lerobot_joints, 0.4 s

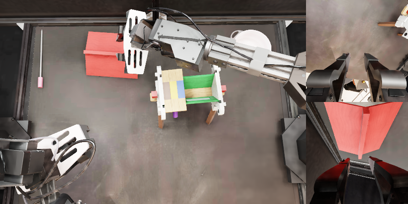R joints -25 34 -21 -5 42 156, 283 96 119, 28 48 -83, -96 5 -29, 30. L joints -5 -16 19 4 71 57, -2 140 242, 0 -31 -95, 49 -83 27, 23. Camera 4 -1 705, 20 1 -98, -1 -100 -1
{"right_j1.pos": -25.2, "right_j2.pos": 34.4, "right_j3.pos": -20.7, "right_j4.pos": -5.3, "right_j5.pos": 41.7, "right_j6.pos": 155.7, "right_grip.pos": 52, "left_j1.pos": -4.5, "left_j2.pos": -16.1, "left_j3.pos": 18.7, "left_j4.pos": 4.2, "left_j5.pos": 71.3, "left_j6.pos": 56.5, "left_grip.pos": 38}

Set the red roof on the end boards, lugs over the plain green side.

{"right_j1.pos": -24.7, "right_j2.pos": 35.4, "right_j3.pos": -18.2, "right_j4.pos": -6.3, "right_j5.pos": 38.3, "right_j6.pos": 158.9, "right_grip.pos": 51, "left_j1.pos": -4.5, "left_j2.pos": -16.1, "left_j3.pos": 18.7, "left_j4.pos": 4.2, "left_j5.pos": 71.3, "left_j6.pos": 56.5, "left_grip.pos": 40}
